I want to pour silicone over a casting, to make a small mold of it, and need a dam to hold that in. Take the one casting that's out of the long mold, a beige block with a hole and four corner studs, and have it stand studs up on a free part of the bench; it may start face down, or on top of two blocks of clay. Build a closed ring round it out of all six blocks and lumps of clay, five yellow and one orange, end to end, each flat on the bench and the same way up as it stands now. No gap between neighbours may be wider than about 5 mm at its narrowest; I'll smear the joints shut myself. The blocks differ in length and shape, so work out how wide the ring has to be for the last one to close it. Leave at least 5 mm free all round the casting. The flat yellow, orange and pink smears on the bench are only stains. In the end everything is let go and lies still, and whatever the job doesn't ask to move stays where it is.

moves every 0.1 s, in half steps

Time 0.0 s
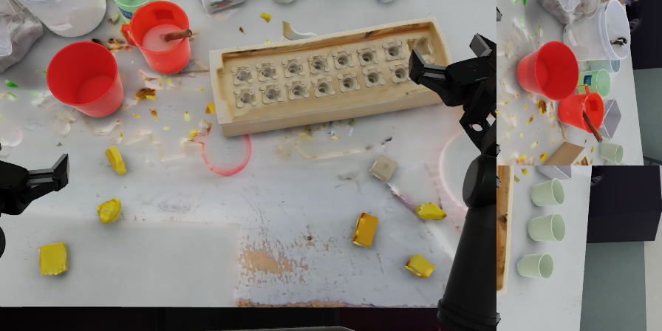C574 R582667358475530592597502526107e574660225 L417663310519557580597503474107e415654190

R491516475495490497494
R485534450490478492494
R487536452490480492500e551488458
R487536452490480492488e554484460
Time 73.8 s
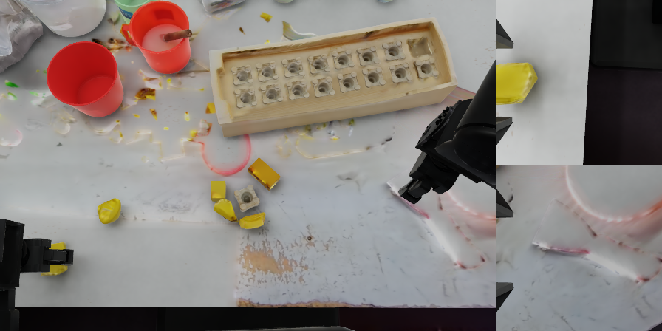C574 R572683298500600499445500417064e616584260 L407707265500600500400500495068e368596222

L498526500498500500494
L498526500498500500494
L500516500500500500488
L500506498500500500488
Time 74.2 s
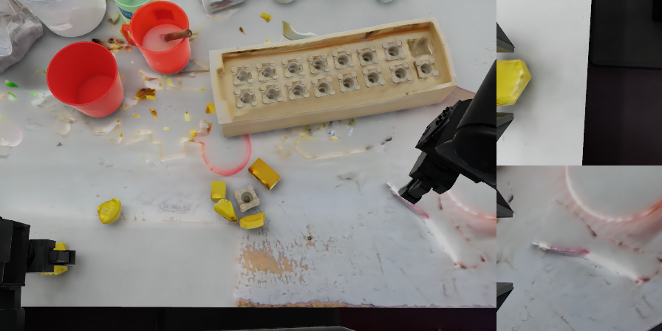C574 R572683298500600499445500417064e616584260 L406711265500600500400500495059e368598224

L500500500500500500488
L500500502500500498488
L500500502500500498488
L498500502500498500488
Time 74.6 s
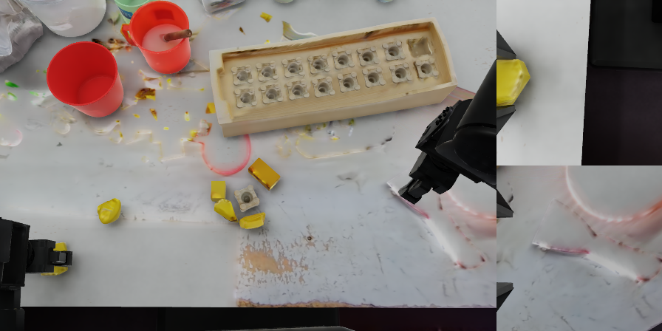C574 R572683298500600499445500417064e616584260 L406711265500600499400500495046e368598224

L498500502500500500488
L498500502500500500494
L498500500500500500494
L498500500500500500494
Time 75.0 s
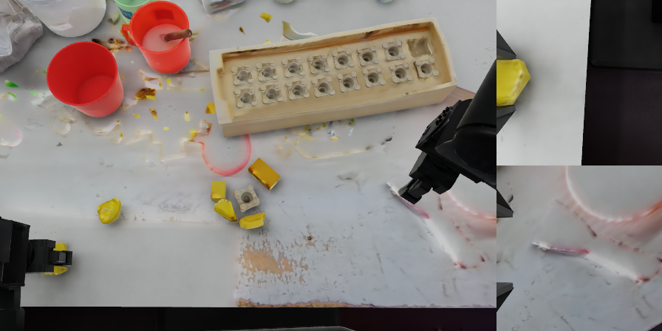C574 R572683298500600499445500417064e616584260 L406711265501600499400500495045e368597224

L500500502500500500504
L500494502
L500486500
L505454503500502500500
L514428508500504500500
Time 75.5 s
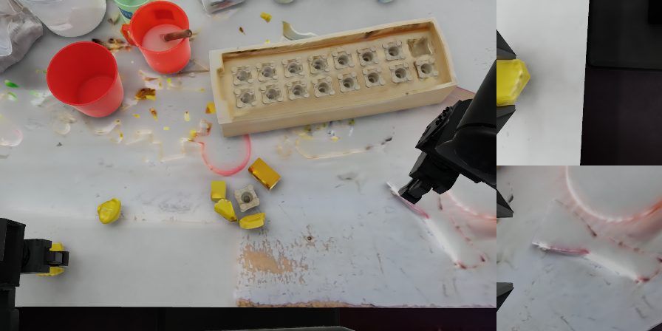C574 R572683298500600499445500417064e616584260 L407705265500600498400500496045e368596223

L535438524502514500500
L553458533502522500500
L557470532502522500500
L559482534502524500500
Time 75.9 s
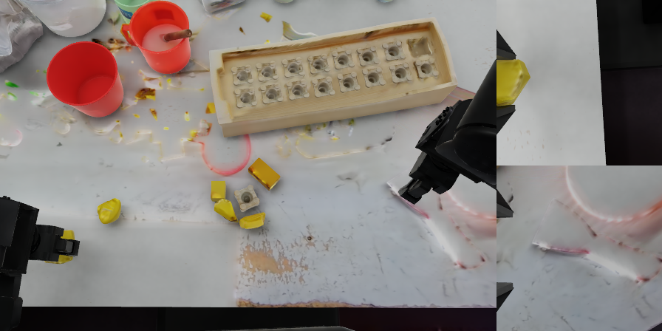C574 R572683298500600499445500417064e616584260 L416698270500600499400500510045e369597228

L565492535502526500500
L568494536502526498500
L541496523500516498500
L539496523500516500500
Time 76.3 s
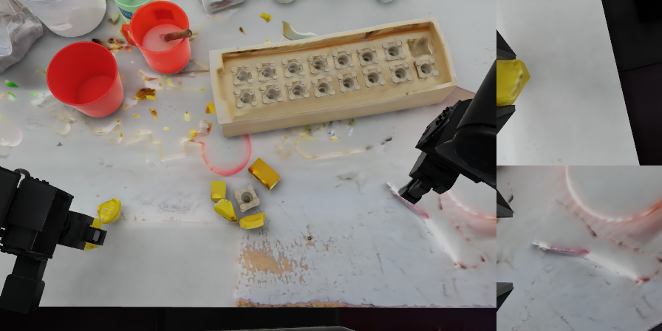C574 R572683298500600499445500417064e616584260 L427697276500600499403501525045e372603238

L552496529500522502500
L568494536502526500500e536544561
L541496525502516500500e523532534
L542498521500516498500
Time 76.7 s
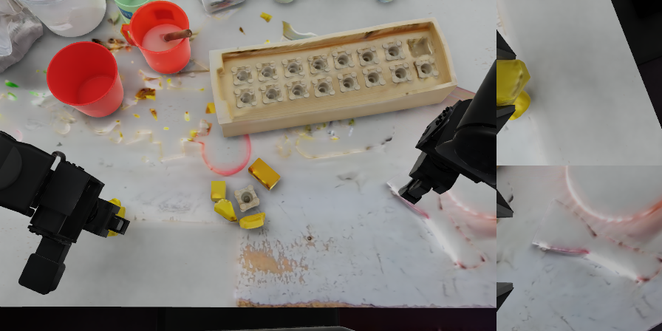C574 R572683298500600499445500417064e616584260 L437696282500600500408500539045e378609248

L552496527498522500500
L568494536500526500500
L541496523500516500500
L540496521500516500500
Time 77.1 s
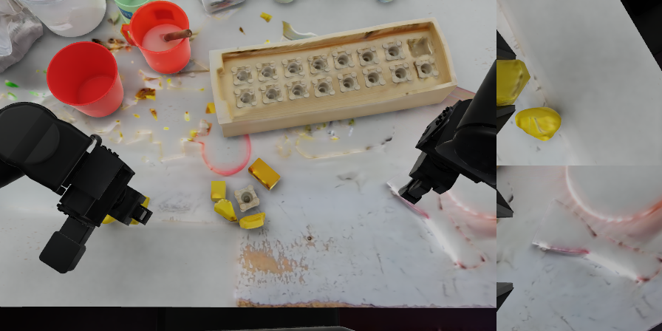C574 R572683298500600499445500417064e616584260 L447695287500600499414500551045e386613259

L550498529500522500500
L565496535500526500500
L540498521500516500500
L540496521500516500500
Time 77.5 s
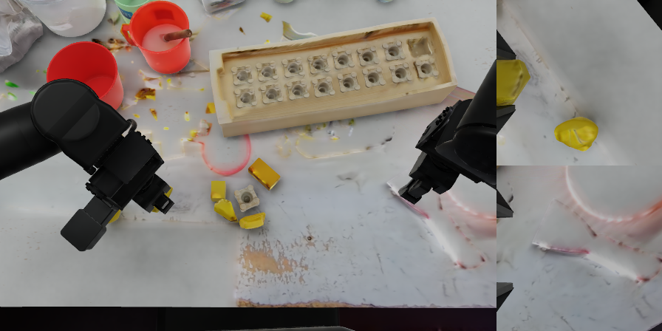C574 R572683298500600499445500417064e616584260 L457695293500600499422500563045e395615268

L552498527500522500500
L567494534502526500500
L540496521500516500500
L540496521500516500500
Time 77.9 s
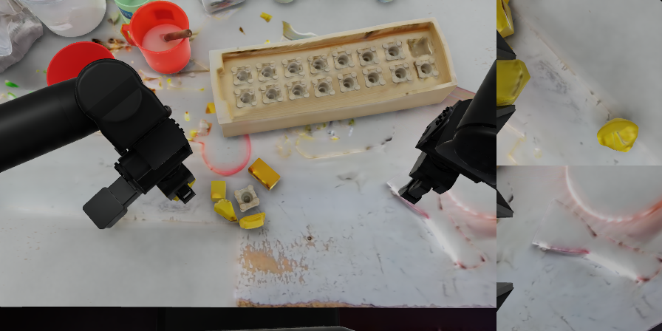C574 R572683298500600499445500417064e616584260 L467694298500600500432500574045e406615277

L552498529500524500500
L567494534500526500500
L541494523500514500500e546474530
L543496523500516498500e546468528
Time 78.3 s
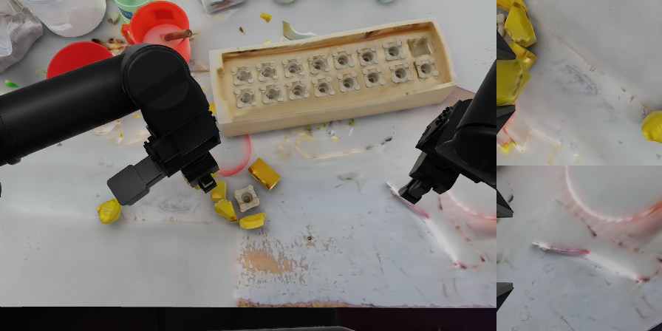C574 R572683298500600499445500417064e616584260 L477694304500600499444501583045e418614283

L549498532502524502500
L565496533502526502500
L540496521500516500500
L531518515500510498500e535480512
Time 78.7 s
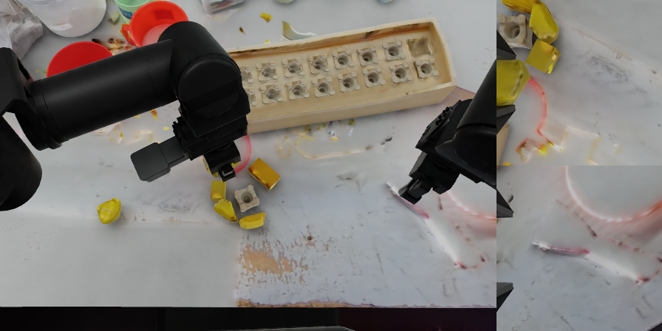C574 R572683298500600499445500417064e616584260 L487694309500600499456501590045e430612287

L527540515500510500500e537478512
L521538512503512504500
L507536505500506502500
L502534500
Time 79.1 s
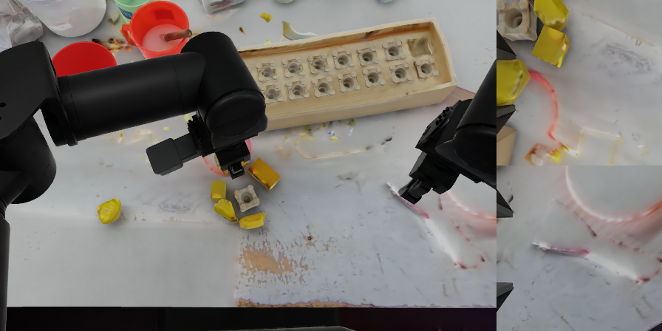C574 R572683298500600499445500417064e616584260 L491702312500600500461500592045e436610289

L497532494e509494502
L501518494e507484505
L494512501
L498514500
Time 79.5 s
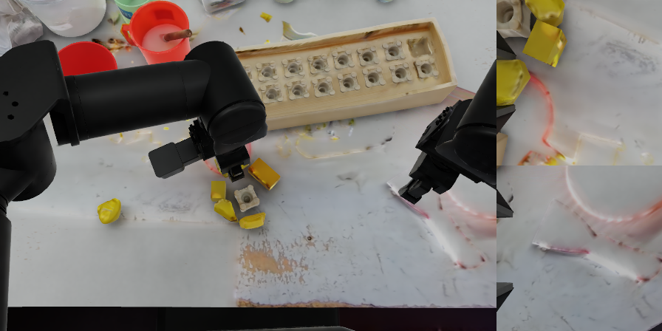C574 R572683298500600499445500417064e616584260 L491706312500600500461500592045e437609289

L500516498
L501516496
L501514496
L499514496
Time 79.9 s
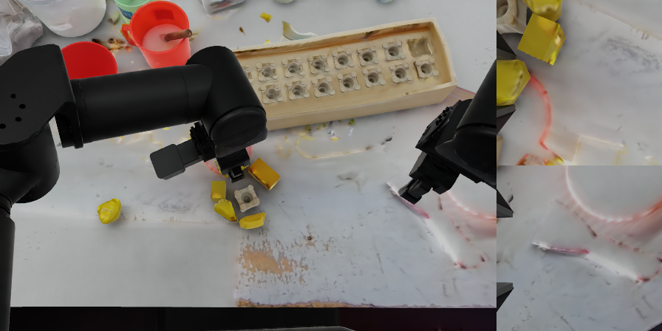C574 R572683298500600499445500417064e616584260 L491708312500600500461500592045e438610289

L499514496
L499510496
L501504496e505492503
Le505492503
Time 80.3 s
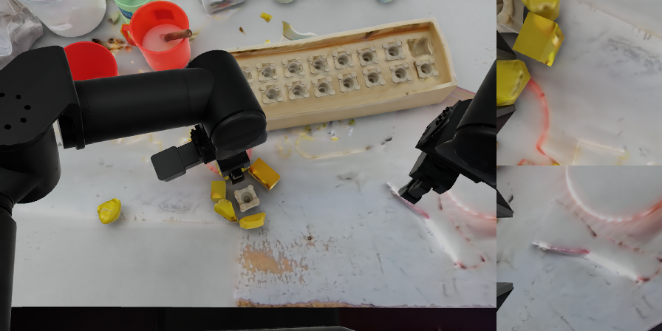C574 R572683298500600499445500417064e616584260 L491710311500600500461500592045e438610289

hold
hold
hold
L500504490500502500500
L501506484500504500500
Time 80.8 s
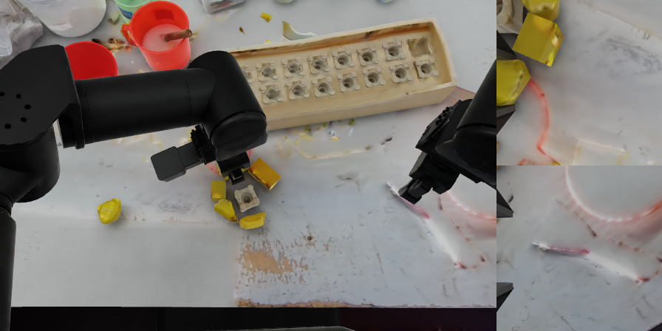C574 R572683298500600499445500417064e616584260 L491710311500600500462500592045e438610289

L502506487
L501506496
L502504498
L502504498
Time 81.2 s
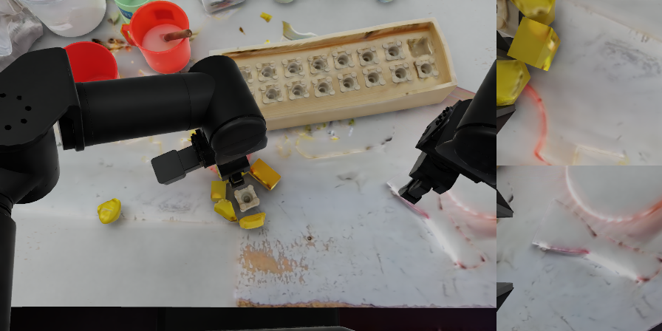C574 R572683298500600499445500417064e616584260 L491711310500600499462500593045e438610289

L500502498500502500514
L500502500500502500508
L502500498500500500505
hold
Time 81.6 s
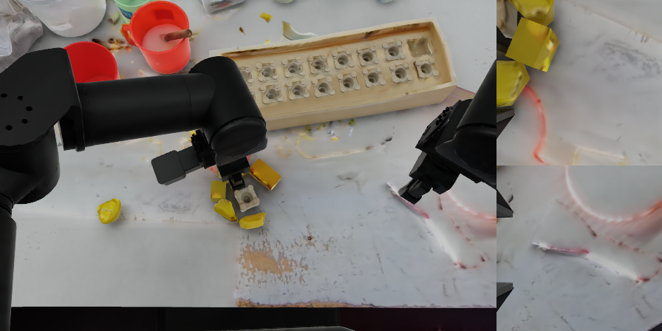C574 R572683298500600499445500417064e616584260 L491711309500600499463500593054e438610289

hold
hold
L500484500
L500466500
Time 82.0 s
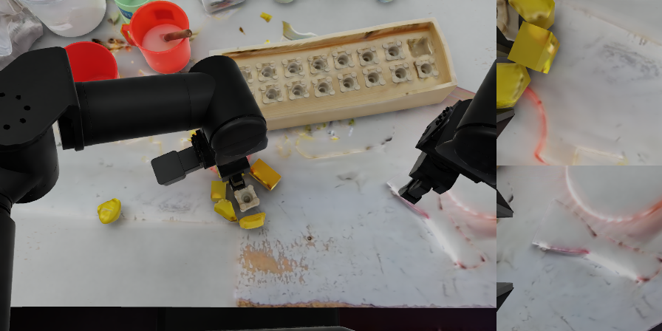C574 R572683298500600499445500417064e616584260 L491709309500600499463501593054e437610289

L501456504
L501456504
L477458494
L450462485
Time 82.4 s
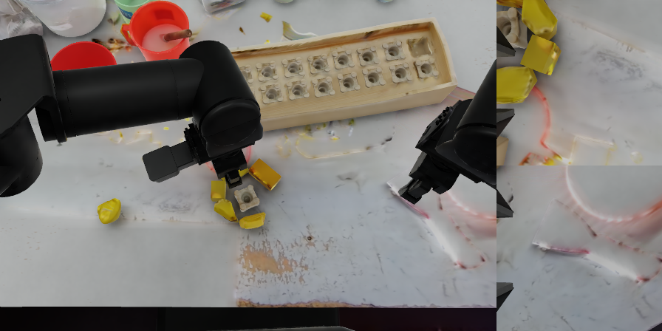C574 R572683298500600499445500417064e616584260 L488701308500600499463500593054e433605289

L457476488e455468500
L456488484500502500500e457470496
L437496479
L426502473
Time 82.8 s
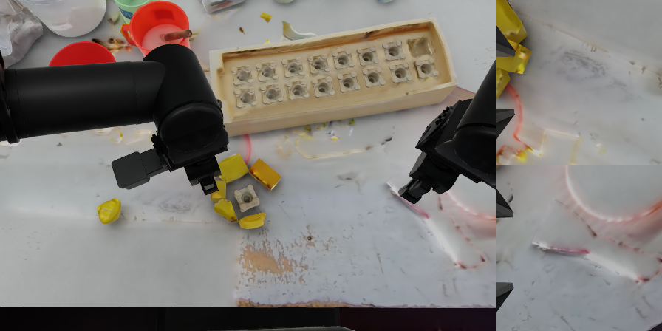C574 R572683298500600499445500417064e616584260 L477698304500600499463501593054e422601288

L456502484
L456500484500502500507
L441498478500504500507e448482481
L428500471498502500505e438480475
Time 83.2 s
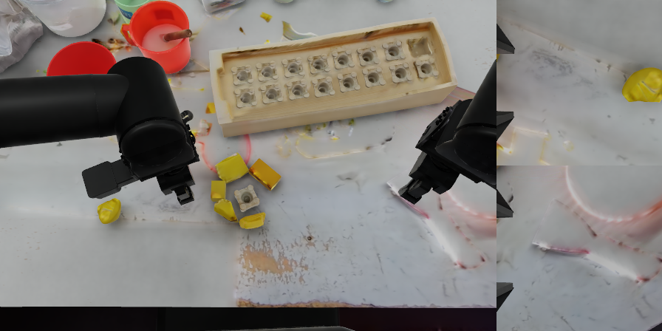C574 R572683298500600499445500417064e616584260 L466698300500600500465500594059e411599284

L456500482
L456500482
L443500476
L428502471500502502500
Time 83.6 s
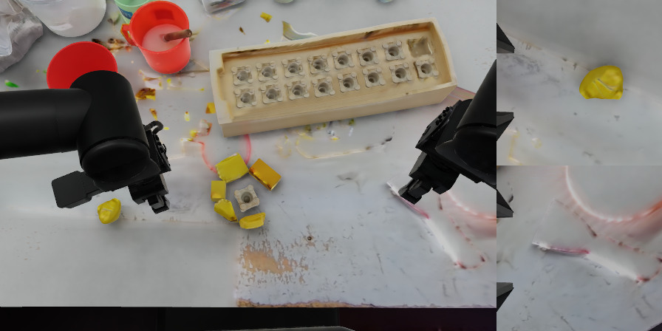C574 R572683298500600499445500417064e616584260 L457698297500600500465500594060e403598280

L458500479
L460500479
L445500478
L438502473
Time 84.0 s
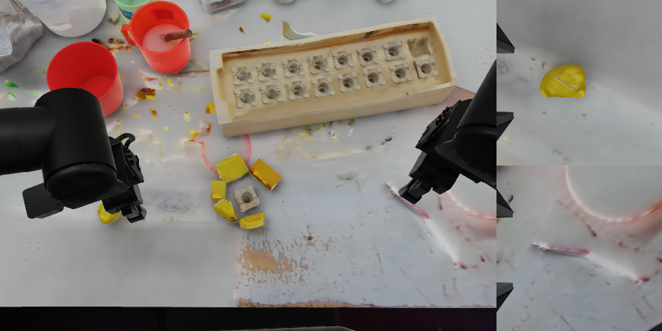C574 R572683298500600499445500417064e616584260 L445698293499600500466499594060e393596272

L456500480
L464500482
L469500485498502498500
L473500485
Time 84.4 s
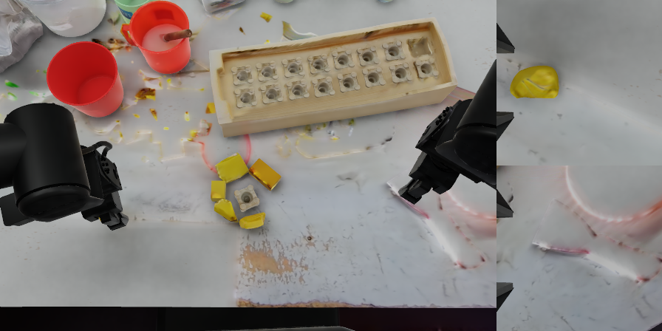C574 R572683298500600499445500417064e616584260 L438698290500600500467500594060e387595267

L477500488
L482500489
L486500492
L489500494
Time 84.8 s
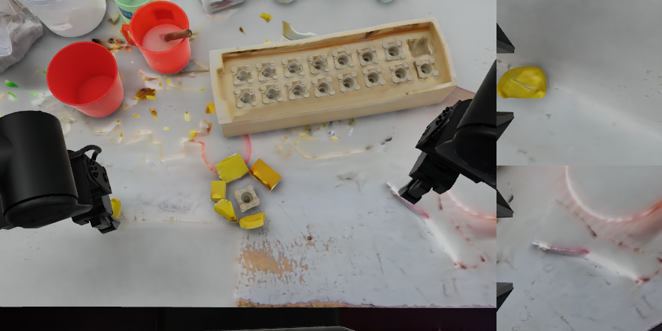C574 R572683298500600499445500417064e616584260 L434698288500600500467500594060e384594264

L488500492
L488500492
L488500492
L493500493
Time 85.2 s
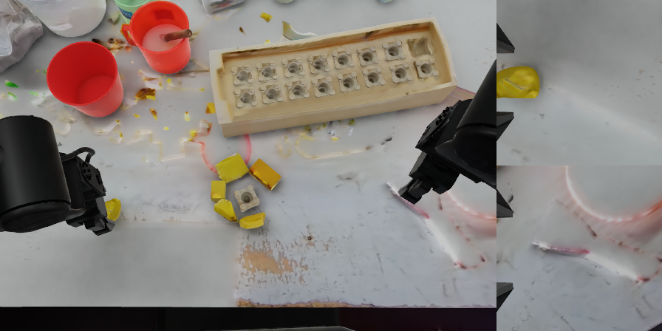C574 R572683298500600499445500417064e616584260 L432698287500600500467500594060e383594262

L497500494
hold
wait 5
L503514504
L507526505502502500500
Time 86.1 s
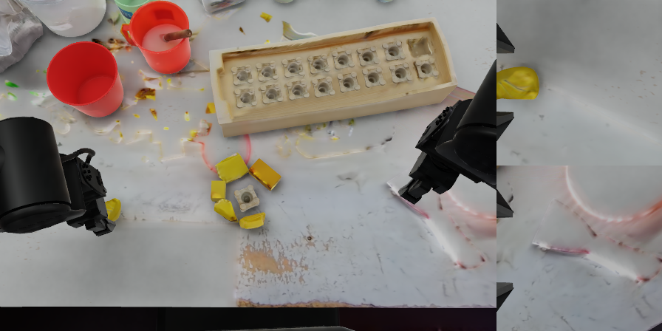C574 R572683298500600499445500417064e616584260 L433700287500600500467500595060e383594262

L504532501500502502494
L500532500500500502494
L498520502500500502488
L496508501500500502488
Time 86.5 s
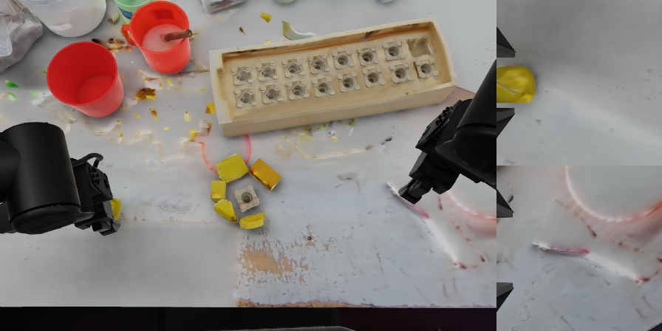C574 R572683298500600499445500417064e616584260 L433704287500600499468500595050e385597264

L498502502500500500488
L496502501500498500488
L498502500500498500488
L498502502500500500488
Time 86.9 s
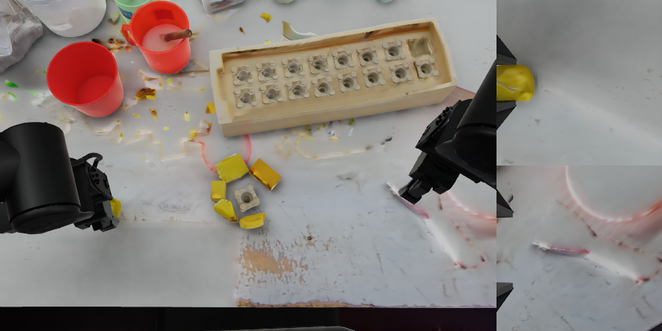C574 R572683298500600499445500417064e616584260 L433704287500600499468501595036e384597264

L498500500500500500488
L498500500500500500494
L500500500500500500494
L500500500500500500494
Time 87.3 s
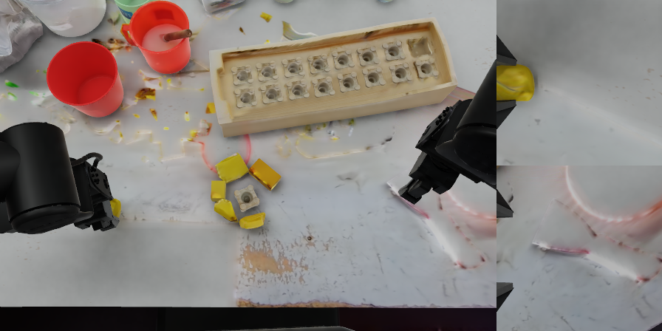C574 R572683298500600499445500417064e616584260 L433704287500600499468501595035e384597264

L500500500500500500504
L498494500
L500488500
L522464500500492500500
L545444502500484500500
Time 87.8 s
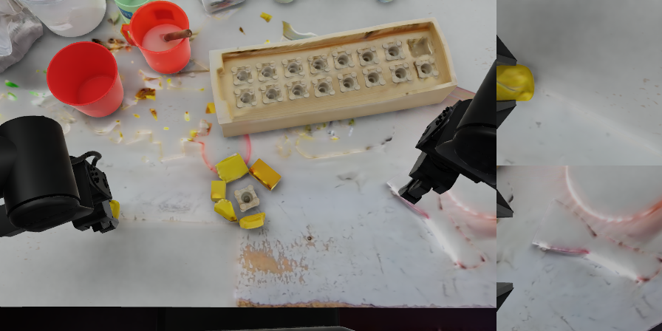C574 R572683298500600499445500417064e616584260 L435700286499600498463501593035e385596265

L566454514504480499500
L570476514504476499500
L565488508500478498500
L567488508500476498500
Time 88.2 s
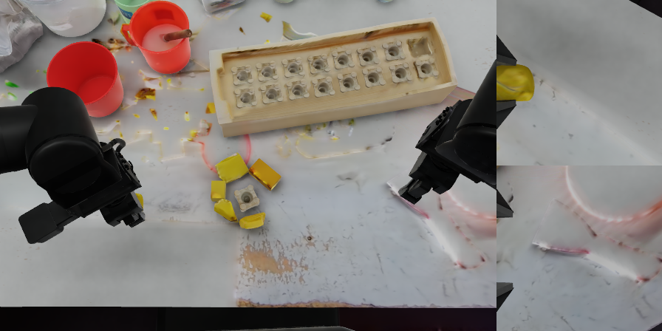C574 R572683298500600499445500417064e616584260 L448695288500600499448500585035e392597271

L570488507502474500500
L564490507500478500500
L564490505500478500500
L568490504500474500500
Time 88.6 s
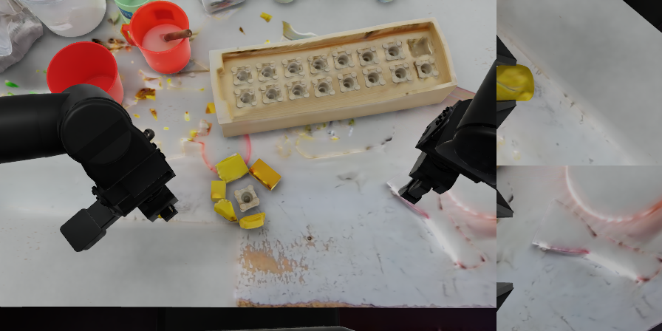C574 R572683298500600499445500417064e616584260 L462692289500600500432500574035e399598277

L563490501500478500500
L562490503500478500500
L567490502498474500500e534520518
L565490502500478500500e533522514
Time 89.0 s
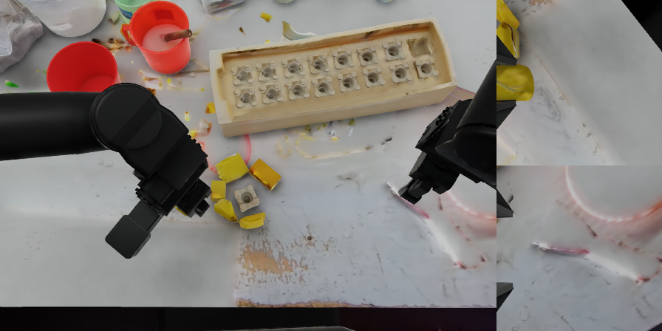C574 R572683298500600499445500417065e616584260 L475691290499600500420499560035e407600282

L569490502500478498500
L572488503500474498500
L566488504500476498500
L567486502500478498500
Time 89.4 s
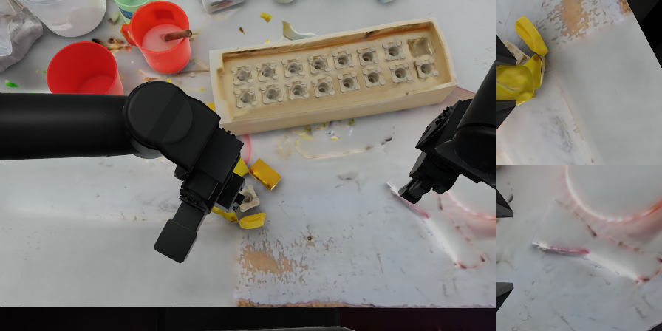C574 R572683298500600499445500417065e616584260 L488689291499600500410500544035e414603285

L572486503500476498500
L567488500500478498500
L567488500500476500500
L573486501500474500500
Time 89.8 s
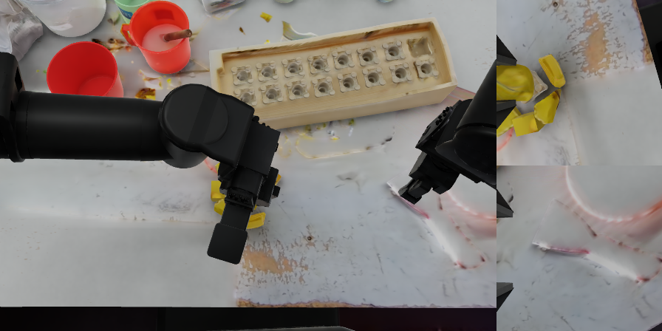C574 R572683298500600499445500417065e616584260 L502687292499600500404499527035e423606287

L569486502500478498500e543530504
L559512501500480498500e542540498
L557534500499480496500
L536526495498490498500
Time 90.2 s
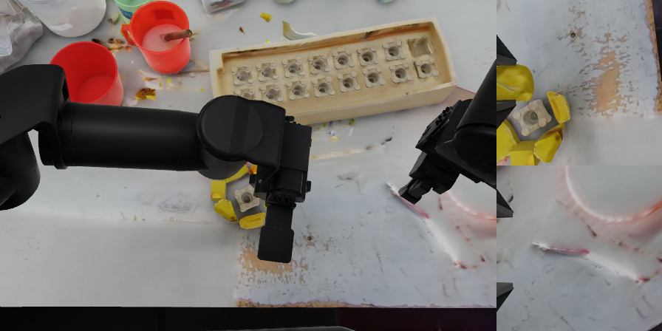C574 R572683298500600499445500417065e616584260 L513690292500600500401500513035e431612287

L515530495
L506538499
L501540496
L504520497e501522492
